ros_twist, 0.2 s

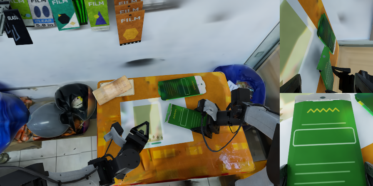R 289 -226 43, 16 74 -65, 95 -30 -12, 89. L 237 -9 104, 81 -46 -35, 25 -28 93, 63. Camera 47 5 843, 41 0 -91, -1 -100 0

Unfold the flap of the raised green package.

right_twist: {linear: {x: -0.023, y: 0.129, z: 0.028}, angular: {x: 0.07, y: 0.22, z: -0.37}}
right_gripper: {position: 0.087}
left_twist: {linear: {x: 0.000, y: 0.000, z: 0.000}, angular: {x: 0.00, y: 0.00, z: 0.00}}
left_gripper: {position: 0.062}
